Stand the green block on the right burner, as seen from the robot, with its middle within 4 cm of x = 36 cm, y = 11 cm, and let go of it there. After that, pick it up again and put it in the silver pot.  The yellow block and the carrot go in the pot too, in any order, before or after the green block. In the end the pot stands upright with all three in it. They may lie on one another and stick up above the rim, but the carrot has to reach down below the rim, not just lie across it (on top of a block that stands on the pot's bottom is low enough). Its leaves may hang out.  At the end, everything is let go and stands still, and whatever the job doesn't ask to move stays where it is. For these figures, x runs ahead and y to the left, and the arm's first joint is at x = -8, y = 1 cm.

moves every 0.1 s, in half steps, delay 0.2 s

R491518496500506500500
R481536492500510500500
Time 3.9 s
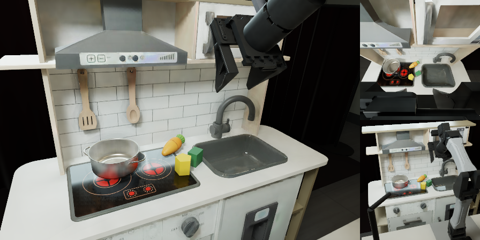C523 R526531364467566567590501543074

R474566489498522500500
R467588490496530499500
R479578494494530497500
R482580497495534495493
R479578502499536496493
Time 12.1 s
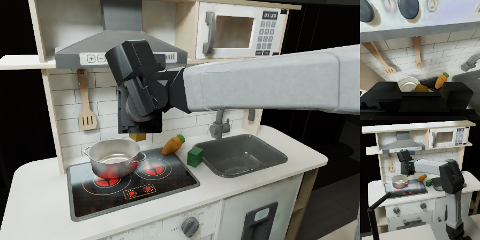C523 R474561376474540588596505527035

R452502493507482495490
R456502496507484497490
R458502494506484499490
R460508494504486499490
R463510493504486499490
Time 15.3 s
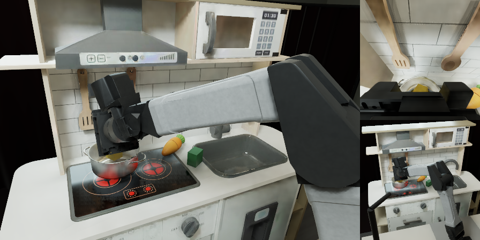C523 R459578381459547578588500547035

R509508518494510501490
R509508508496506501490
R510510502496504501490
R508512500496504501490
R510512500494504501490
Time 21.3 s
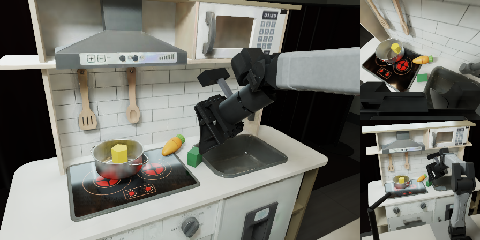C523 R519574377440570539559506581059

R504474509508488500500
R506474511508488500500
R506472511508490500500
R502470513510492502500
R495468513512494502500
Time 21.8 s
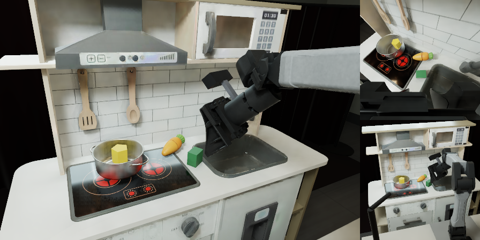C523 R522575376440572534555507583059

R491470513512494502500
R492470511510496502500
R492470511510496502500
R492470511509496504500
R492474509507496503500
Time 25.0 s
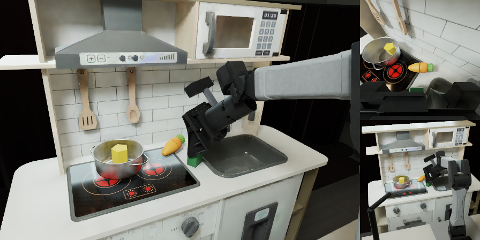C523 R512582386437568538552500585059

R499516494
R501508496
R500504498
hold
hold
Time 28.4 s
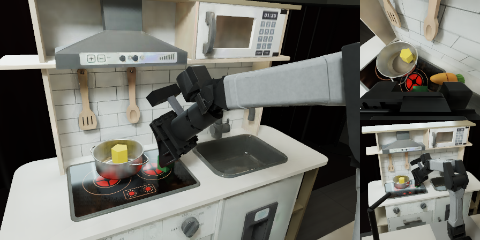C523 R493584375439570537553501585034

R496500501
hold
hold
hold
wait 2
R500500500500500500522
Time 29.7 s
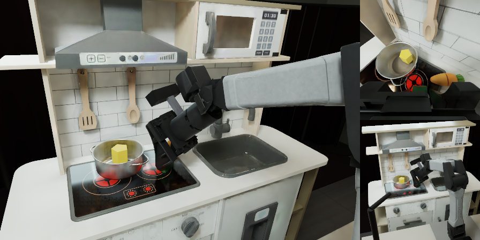C523 R492584376439570538554501584055

R503474496506500503500
R503450494511500508500
R511426498513502509500
R520400500516504511500
R530412490514502513500
R533428488513500515500
R534452482510498512500
R535474478504498509500
R523482484503496507500
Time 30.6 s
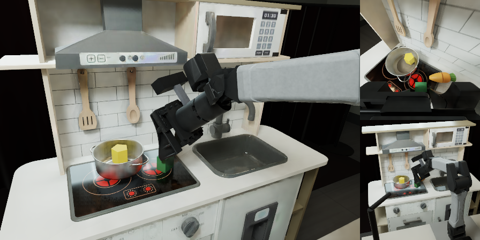C523 R496575373437565541554500584055

R521474488506496509507
R520466490508496510507
R525462488508498510500
R524462490510496510500
R524464490510496512500
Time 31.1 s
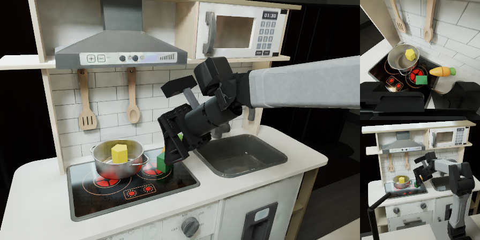C523 R499577370435565540554503584063

R520468490508496510500
R516468493507496507500
R509470496507496505500
R511470498509498506500
R511472498509498506500
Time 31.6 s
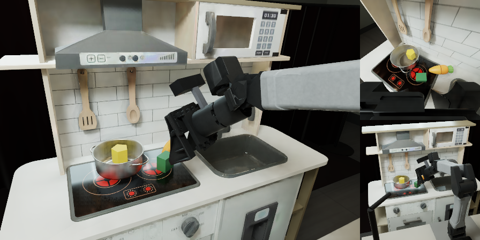C523 R501575369433563540554504584063

R511472498507498505500
R508474500507498503500
R504484499
R500494500
hold
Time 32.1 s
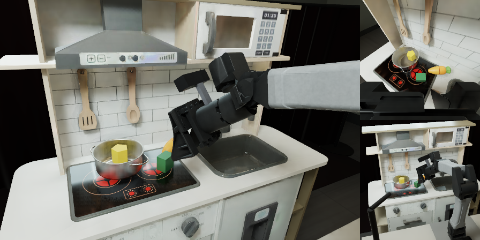C523 R502572369431560542553502585063

hold
hold
R486522510496502499500
R472544521494504499500
R474544517494504499500
R473566515489506496500
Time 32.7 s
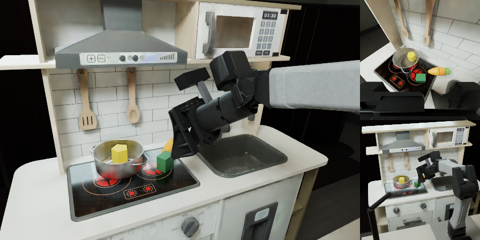C523 R501571371430557544553500585063

R467566512491504494500
R465568514491504494500
R472566507489504494500
R477560504489504494500
R478552500491504494500
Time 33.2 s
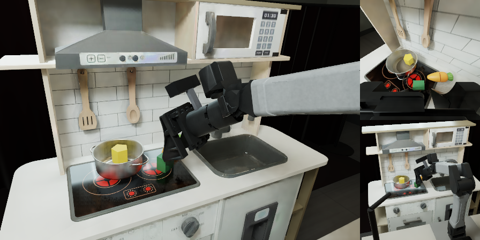C523 R496578375431557544554500584063

R478550500493502493500
R480548498493502493500
R485536501493504495500
R488522508494504497500
R491520506496504499500
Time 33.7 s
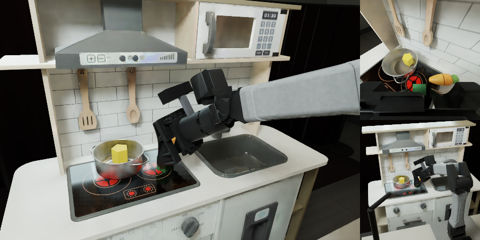C523 R493581376431558543553500585063

R491518506
R491520504494504497500
R492524500493504497500
R491522502493504497500
R491522502493504497500
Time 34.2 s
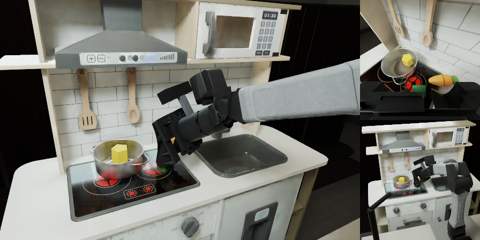C523 R493581376431557544554500584063

R491518502
R494504501
R496494501
R495492503
R497494504
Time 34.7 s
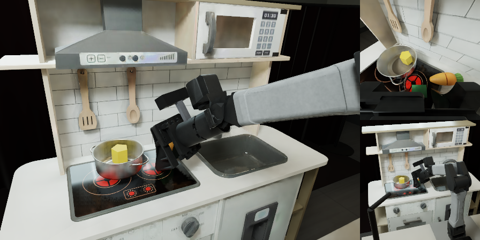C523 R493585376433560543555502583063

hold
hold
hold
hold
R500500500500498500460
R500500500500498500460
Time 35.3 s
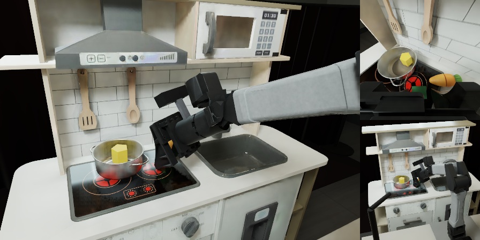C523 R492584376433560544555501583063

R500500500500498500460
R500502500500498500467
R500500500500498500467
R500500500500498500467
R501478496506498503490
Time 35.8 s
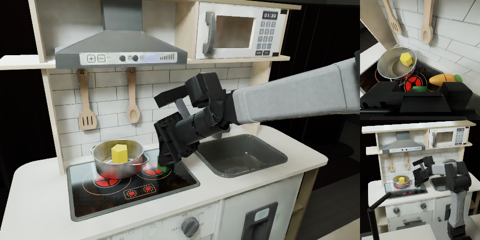C523 R492584377433560544555501583033

R503454494511500506490
R513422494511494506490
R525390495511490506490
R510366492513498509490
R496356487515512509490
R473390481507526503490
R457426480502540498490
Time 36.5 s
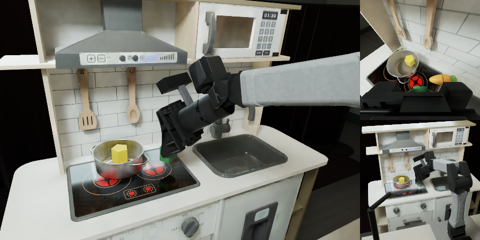C523 R494571374432560542553502584033

R443452479500550498490
R443468487500558498490
R445486500502560500490
R454498507504554503490
R463502511503548505490
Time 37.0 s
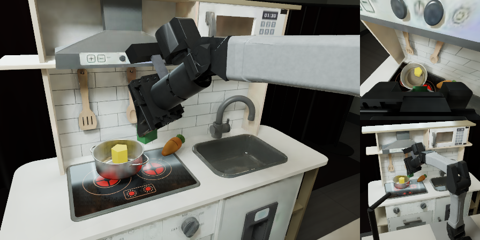C523 R478559367442560555569500573033

R481496515505538505490
R485498513505528507490
R490502510505522507490
R486508508505516505490
R487512502504512503490
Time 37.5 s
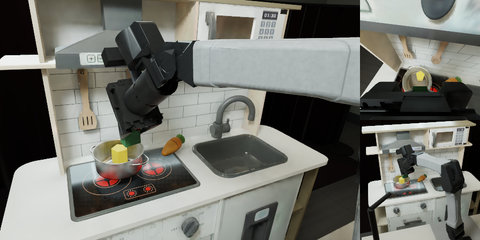C523 R472561368453559566581499559033

R490518500502510502490
R492520499502508502490
R494524499500508500490
R495532495498508498490
R497534495498508498490
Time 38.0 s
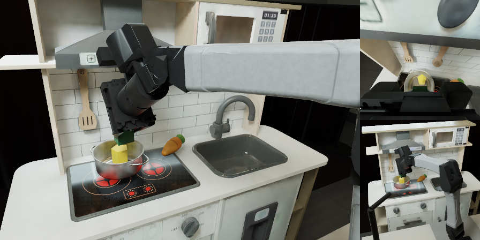C523 R469561369453556569583500556033

R501528496498506498490
R507524497498506498490
R506522499498506498490
R507522497498504498490
R507522497
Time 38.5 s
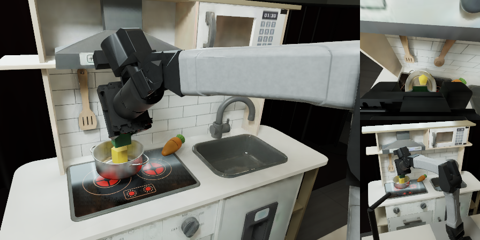C523 R467563368454556569584500555033

R507518497
R502506498
hold
hold
hold
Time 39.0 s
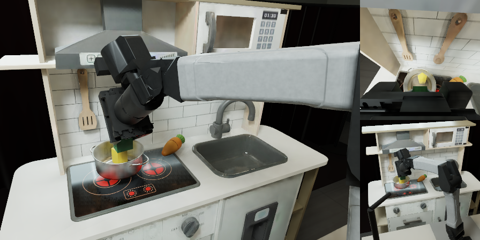C523 R468566368456557570584499554033

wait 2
R502526509498506500490
R503550515498510500490
R506554513496510497490
R504560513495510495490
R498552512496510497490
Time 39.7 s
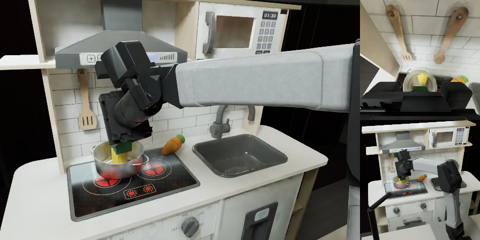C523 R468570369458556571586500551033

R498538512496508497490
R495524515493506497490
R490512519490504498490
R486496522492502500490
R486492522491502502490
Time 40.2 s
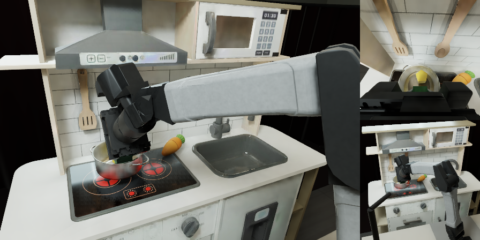C523 R467578370463560570588499548033

R488494518489500502490
R491496513494500501490
R494498509
R497500506498500502490
R499500506
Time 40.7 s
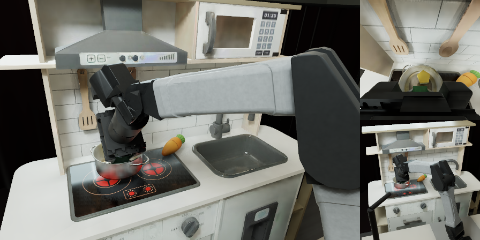C523 R466580371464564568588499548033

R500500508
R500500508
R500500508
R500500508
R499500506
R499500506
R499500504
hold
R500496502
R500496502
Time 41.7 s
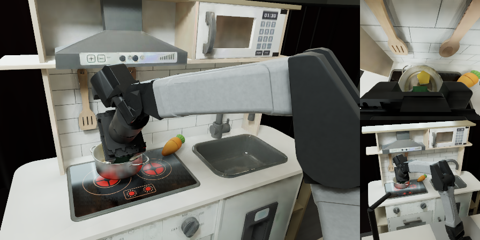C523 R465580371464565567588500548033

R500496502
R500496502
R500496500
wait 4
R500498500500500500514
R500496500500500500513
R500496500500500500513
hold
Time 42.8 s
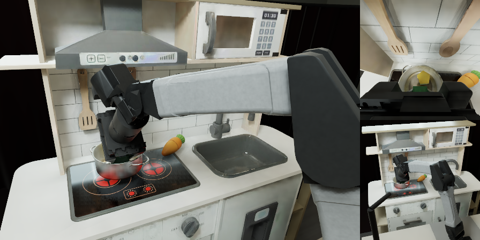C523 R465580371464565567588500548046

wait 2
R502478498504500503500
R505454497507500507500
R505450493511506508500
R506448489515514507500
R510442492519520506500
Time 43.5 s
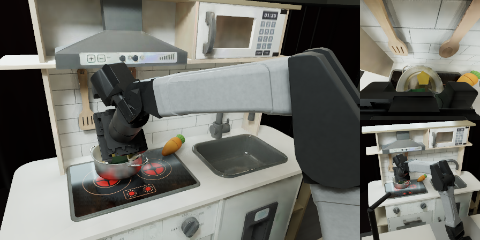C523 R466580371464565567588500547046

R510442492521524506500
R512440490523526506500
R516436493525530507500
R526436493526530505500
R534440494526530505500
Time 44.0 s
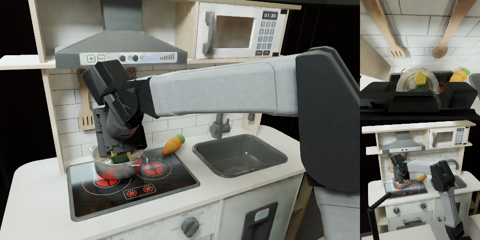C523 R467575372474558577593496535046

R545448496521530506500
R555456498517532505500
R572468508513538509506
R586478516510546514506
R588486519507548518510
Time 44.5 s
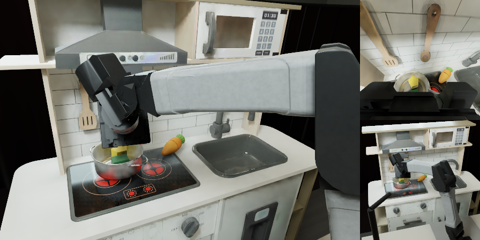C523 R473569373487549586598494518048

R587490523506550522506
R570486526508550524508
R552482528510548524500
R540482524512546523500
R530484524512544521500
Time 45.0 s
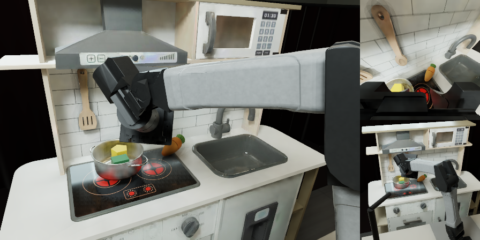C523 R487570377509549587599502489062

R521498516510532514500
R517508516506530511500
R518510514505528507500
R515506515506528509500
R515506515506526509500
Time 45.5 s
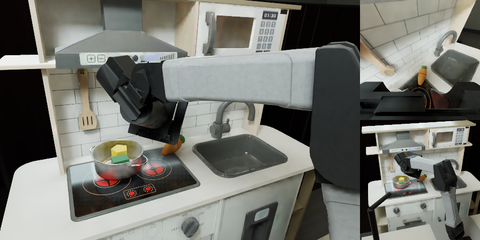C523 R491568379523548585595509469062

R516506513507524507500
R514506513507524507500
R510506510507518507500
R504502509507512505500
R503500507506508503500
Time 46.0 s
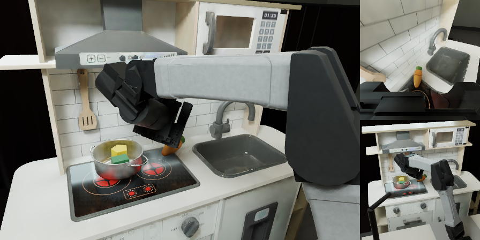C523 R494570381533548581589512456062

R503500507504506501500
R503502505
R503502505
R504502503
R504502503
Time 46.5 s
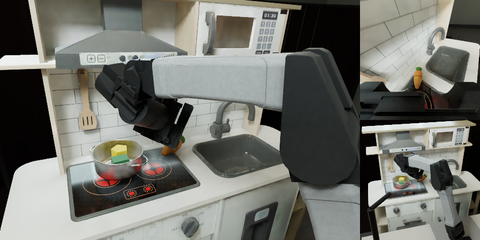C523 R494570381534547581587515454062

hold
hold
hold
hold
hold
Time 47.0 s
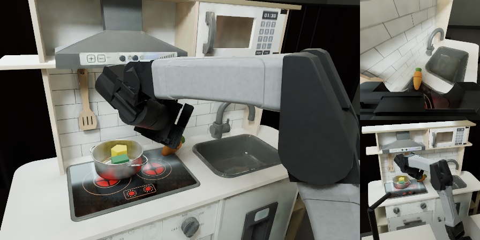C523 R495570382536547581587515453062

R507510507502492498500
R513520515505486495500
R517536528502486490500
R513530537500486488500
R504514531499488494500
R509528526491496492500
R510542524487502493500
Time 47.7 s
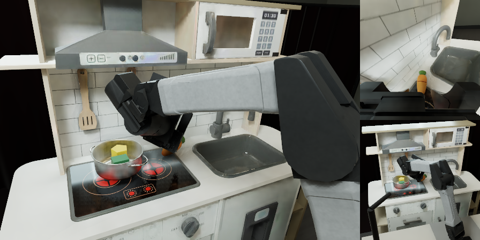C523 R494574391531541586588521458062

R505544529486506497500
R501534529489506502500
R494514519497504507500
R494508511499500508500
R497510506497498507500
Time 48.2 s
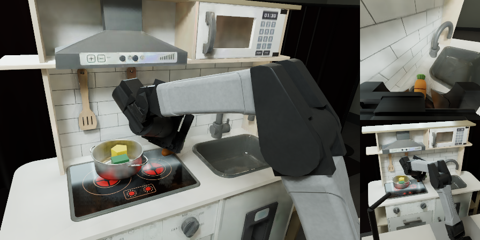C523 R497581397538545581587514452062

R501514506497498506500
R502518509497498506500
R505522505
R506528501492496500500
R507532497490496498500
